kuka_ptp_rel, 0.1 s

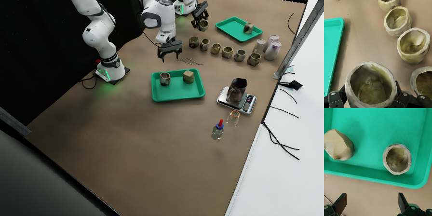R joints 17 -13 11 -158 6 147 66, 350 -340 133, 2 1 -100, -68 -73 -3, 90. L joints -22 12 -35 -134 58 134 -78, 366 141 127, 47 19 -86, -30 -88 -36, 76. Camera 853 -1139 865, -37 48 -79, 84 54 -6

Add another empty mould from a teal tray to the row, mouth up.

R: PTP_REL {A1 -1.67, A2 0.63, A3 -2.79, A4 0.28, A5 0.70, A6 -1.35, A7 -4.41}
L: PTP_REL {A1 -2.56, A2 0.29, A3 -0.26, A4 -0.75, A5 3.97, A6 -0.37, A7 -9.86}
L: GRIP(36.3)
